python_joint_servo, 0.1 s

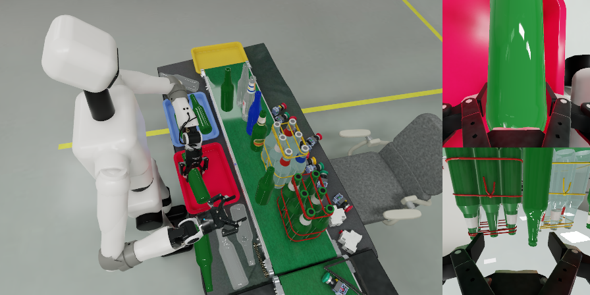R joints 21 -23 -12 -121 -122 7 -14, 387 -304 230, 98 20 0, -20 98 0, 88. L joints -48 18 -90 -97 -24 -3 -50, 243 -50 27, -14 -53 -84, -95 -18 27, 67. Camera 227 -661 1215, 13 53 -84, 97 -23 0
right.servo_j([0.364, -0.400, -0.211, -2.120, -2.127, 0.120, -0.246])
right.gripper.move(0.088)
left.servo_j([-0.843, 0.310, -1.572, -1.688, -0.419, -0.054, -0.869])
left.gripper.move(0.067)

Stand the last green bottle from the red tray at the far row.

left.servo_j([-0.856, 0.319, -1.560, -1.729, -0.403, -0.031, -0.892])
left.gripper.move(0.026)
